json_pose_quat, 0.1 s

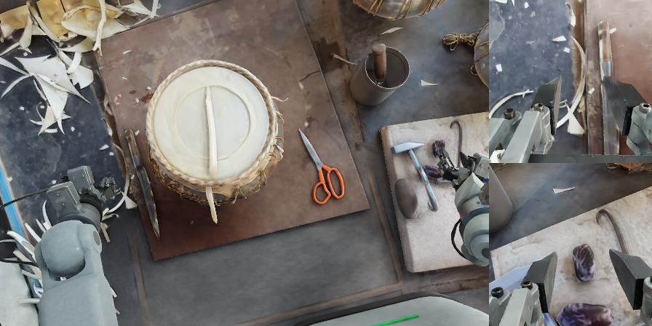R 381 -322 148, 66 -35 -67, -47 -88 0, 49. L 530 574 193, 56 4 -83, 6 -100 0, 39. Camera 339 254 1081, 15 -4 -99, -24 -97 0
{"right": {"position": [0.381, -0.322, 0.148], "rotation": [0.098, 0.886, -0.224, 0.395], "gripper": 0.049}, "left": {"position": [0.530, 0.574, 0.193], "rotation": [0.011, -0.956, -0.029, -0.293], "gripper": 0.039}}

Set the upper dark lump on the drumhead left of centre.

{"right": {"gripper": 0.050}, "left": {"position": [0.529, 0.573, 0.192], "rotation": [0.010, -0.956, -0.031, -0.292], "gripper": 0.038}}
